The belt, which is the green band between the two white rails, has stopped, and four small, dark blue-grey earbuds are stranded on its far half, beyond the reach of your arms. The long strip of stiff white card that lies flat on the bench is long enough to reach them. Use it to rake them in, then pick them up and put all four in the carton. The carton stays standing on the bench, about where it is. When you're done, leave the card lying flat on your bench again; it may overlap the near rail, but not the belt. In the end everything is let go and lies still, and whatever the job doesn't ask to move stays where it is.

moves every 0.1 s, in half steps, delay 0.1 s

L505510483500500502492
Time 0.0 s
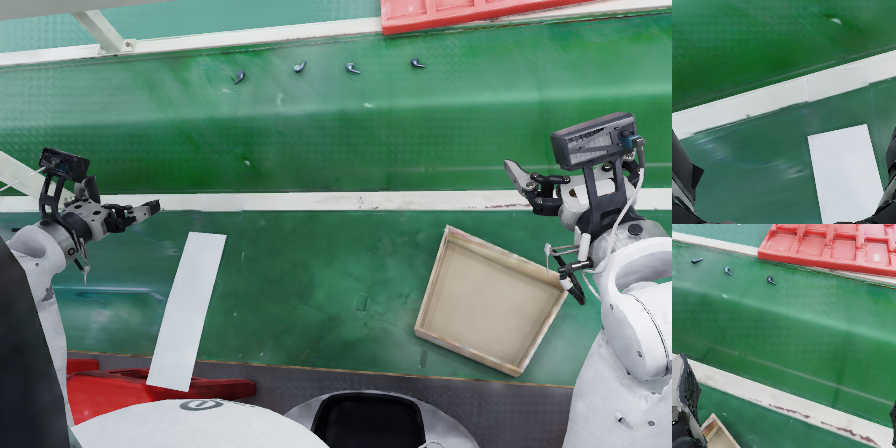C565 R537644327480524595598498522121e524674208 L369676342528559576594500465120e363668220

L509518465503500504492
L520538430504500507474
L527554403504500509479
L532564387504502509468
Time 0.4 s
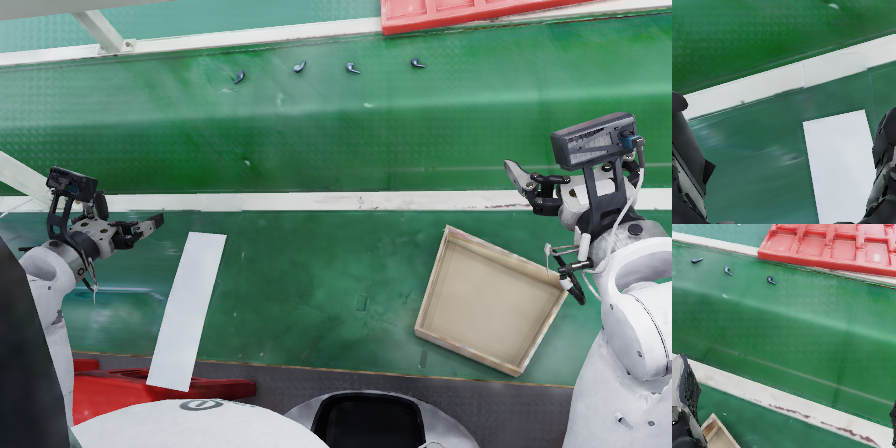C565 R537644327480524595598498522121e524674208 L371680333525557578594506465100e366667209

L532562387504502507479
L530558386500500502471
L528554386499498496481
L519546384499496484477
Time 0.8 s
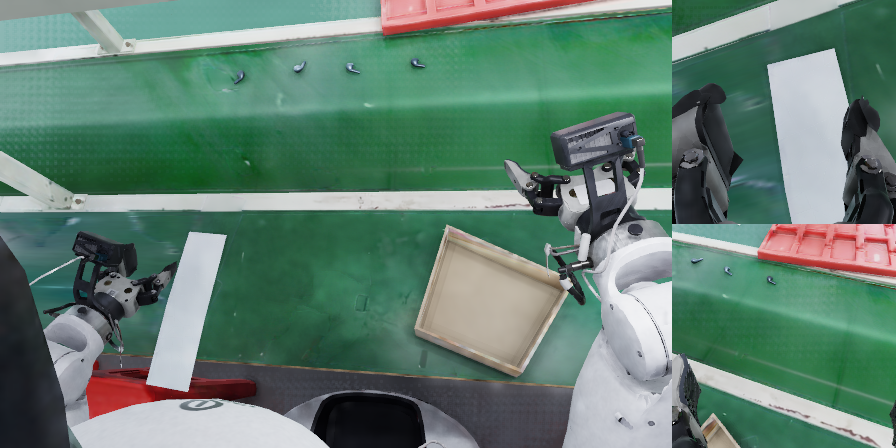C565 R537644327480524595598498522121e524674208 L377691312523555580593511466063e375658184

L513540383497496474486
L496528389494492458489
L487518397491490447495
L477512409491486445500
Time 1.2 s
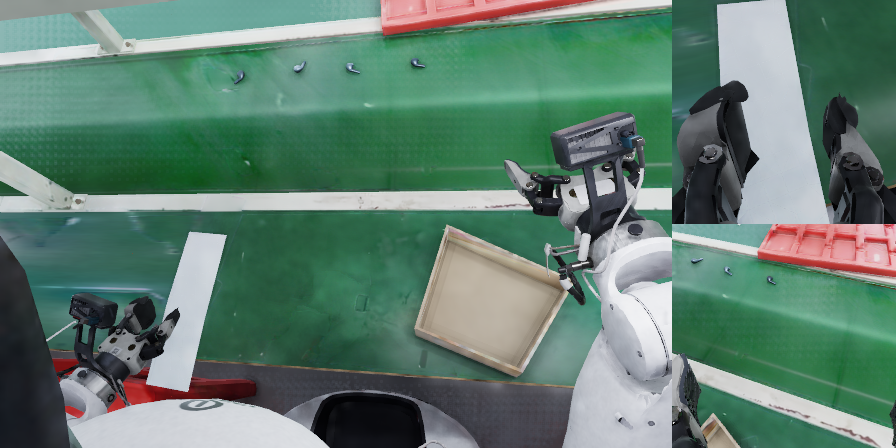C565 R537644327480524595598498522121e524674208 L380695291534548581594487469043e381644167

L475510419488484443500
L477516429486478444500e472448471
L481522435485474448500e468448474
L487528437483472448500
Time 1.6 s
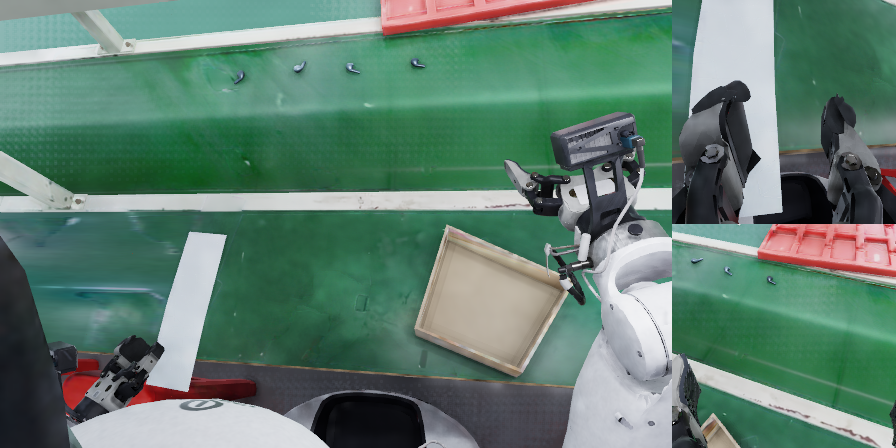C565 R537644327480524595598498522121e524674208 L376696277540536584583447483042e379634160

L488528443481470449500
L490530449480468451500
L490532451480466453500
L492534453480464453500
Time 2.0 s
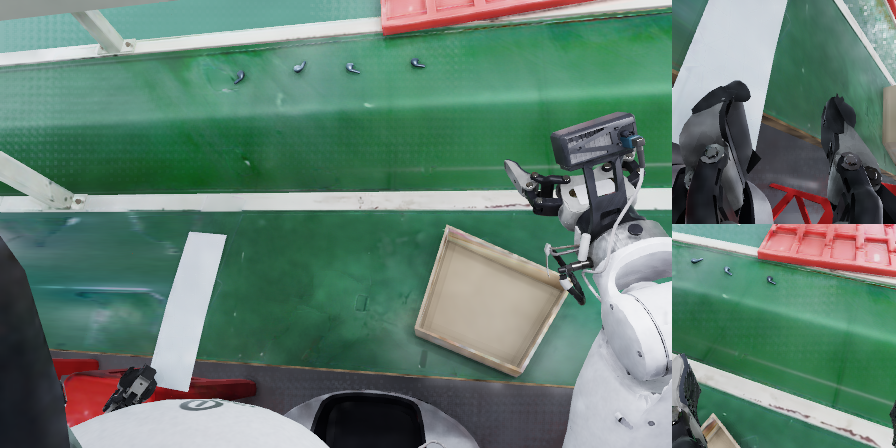C565 R537644327480524595598498522121e524674208 L373700268534533588563422505042e377628157

L492534453478464451500
L495530454480464453500
L495530456481466455500
L497524466485476466500
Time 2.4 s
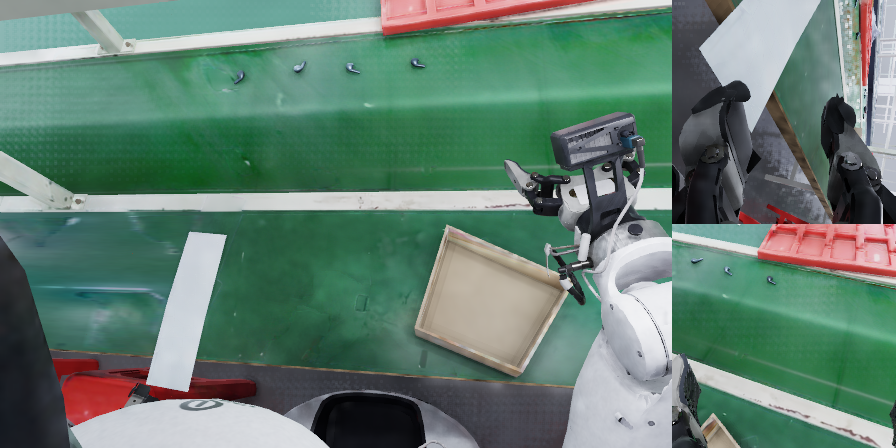C565 R537644327480524595598498522121e524674208 L370705260522535591528408528042e379623155

L499516476489484478500
L500508488496492489500
L503504493
hold
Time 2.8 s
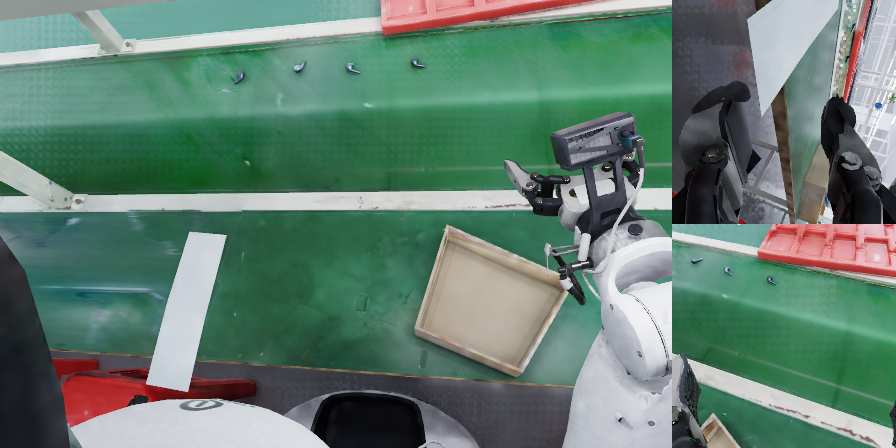C565 R537644327480524595598498522121e524674208 L370709255516538591507408538042e380621154

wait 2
L503512505
L504524511504500499500
L508538529508500498500
L511546543508500498500
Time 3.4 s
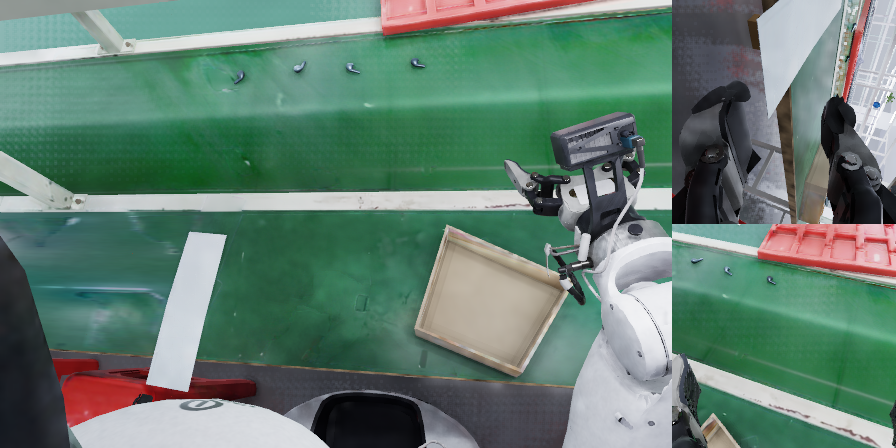C565 R537644327480524595598498522121e524674208 L370712256516537592506407536042e380624156

L514536556506500499495
L512524561504500499495
L508514549
L505510536
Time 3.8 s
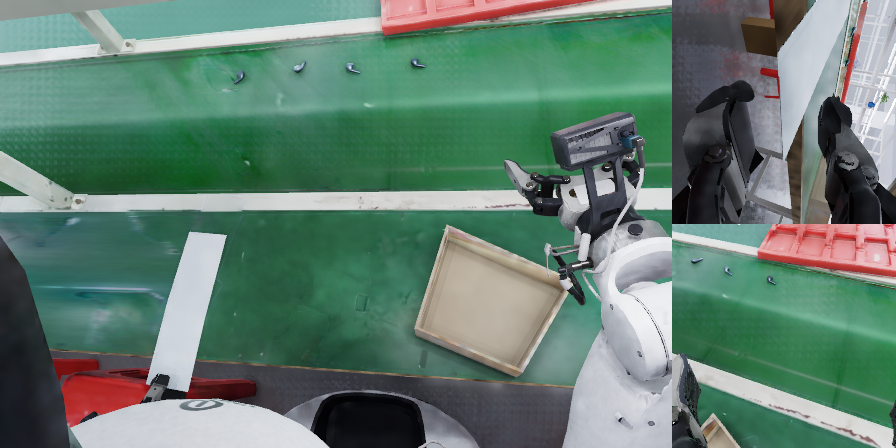C565 R537644327480524595598498522121e524674208 L373719266516534593505406533038e379634160

L501506516500500500462
L499502506500500500462
L498502502500500500476
L498506500498500500493
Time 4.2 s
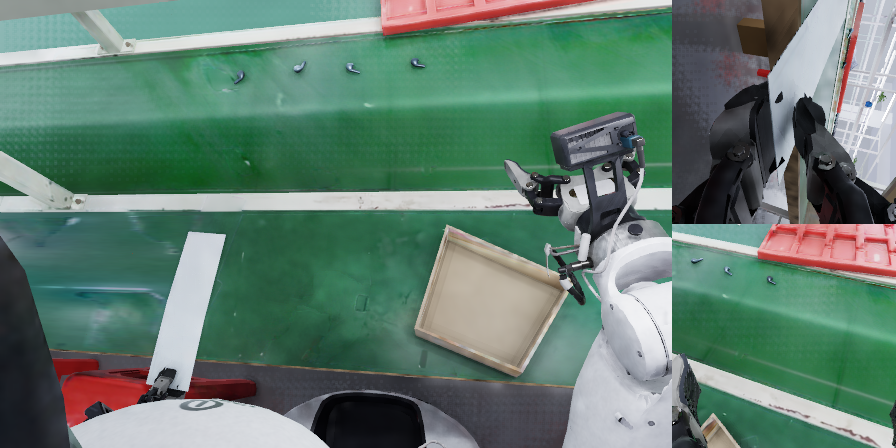C565 R537644327480524595598498522121e524674208 L373719269517533593505405532007e379637162

L498506498498500500494
L498506498498500500494
L498506498
L498506498
L498506498
L498506498
L498506498
L498506498
L498506498
L498506498
L498490500500500500494
L496472501504500499494
L495436505512500498494
L494410509516500499495
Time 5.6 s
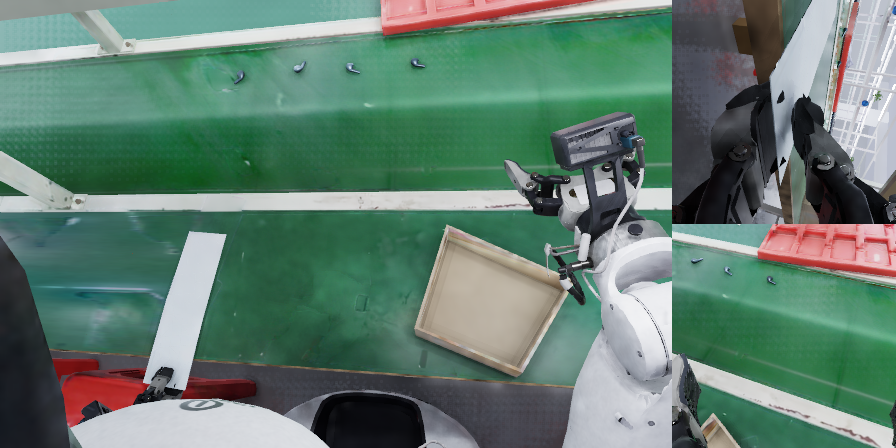C565 R537644327480524595598498522121e524674208 L373715270517530594504405530005e379635161

L511402533512504500500
L527404552506508501500
L549420580498512502500
L562438595493516506500
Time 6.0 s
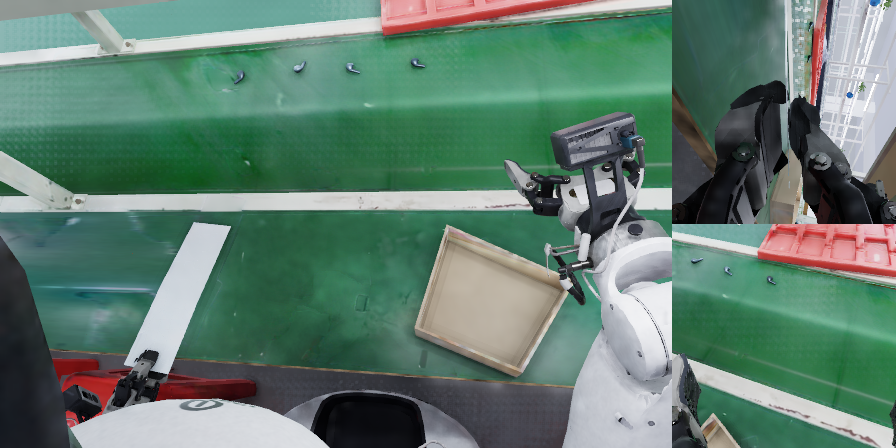C565 R537644327480524595598498522121e524674208 L377697277520525595505403525001e379631159

L568442602493516504500
L565444599493516504500e488564539
L562446595495514503500e486572552
L558446594495514503500
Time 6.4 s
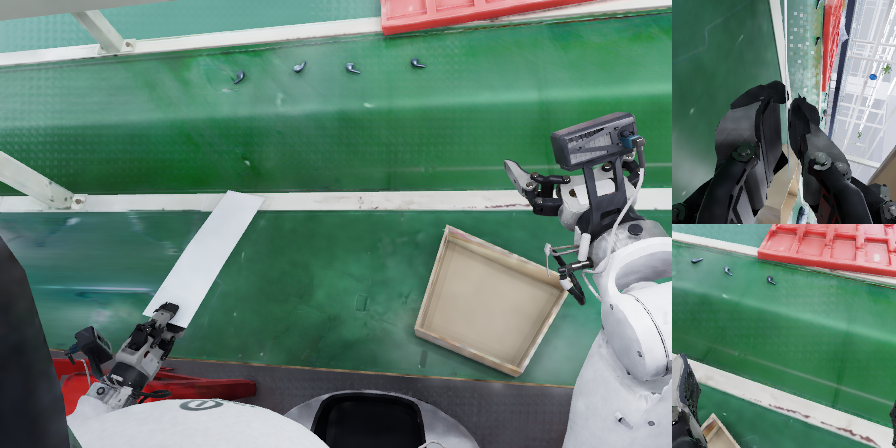C565 R537644327480524595598498522121e524674208 L389689295529535589511406533001e376640165

L557448590495514505500
L557448588497514505500
L556452586496512503500
L556454586495512503500
